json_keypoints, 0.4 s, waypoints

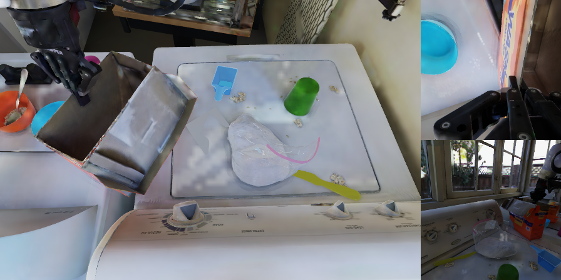R 714 30 195, 26 -1 -97, 17 98 4, 4. Camera 917 332 547, -44 -11 -89, -23 97 0
{"arm": {"points": [682.8, 31.7, 310.8, 711.7, 18.5, 194.5, 715.9, 42.4, 195.3]}}

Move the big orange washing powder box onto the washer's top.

{"arm": {"points": [680.6, 47.8, 335.5, 709.5, 36.1, 219.2, 712.9, 55.8, 219.8]}}
